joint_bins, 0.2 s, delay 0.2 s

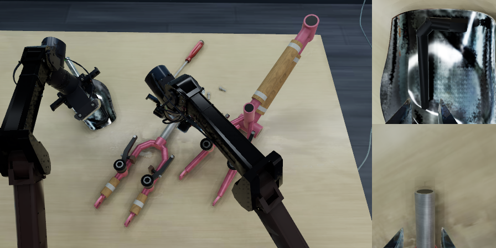R joints 38 147 149 -74 10 69, 455 24 72, 31 6 -95, -49 -84 -21, 34. L joints 3 147 144 -77 18 150, 536 282 55, 17 -31 -94, -51 78 -35, 26. Camera -11 -6 849, 50 0 -86, 0 -100 0

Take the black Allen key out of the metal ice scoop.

128 128 128 128 128 128 100 127 129 123 135 128 127 62
